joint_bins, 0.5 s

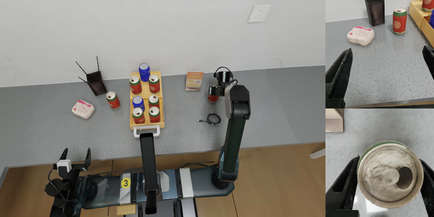R joints -9 119 -73 3 1 0, 477 -403 84, 57 -8 -82, -14 -99 1, 64. L joints 0 1 -2 -1 -3 4, 128 323 204, 100 -5 -8, -5 -100 -6, 89. Camera -142 -49 978, 51 -2 -86, -8 -100 -2

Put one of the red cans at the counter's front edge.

117 92 129 159 128 130 67 128 128 128 128 128 128 255
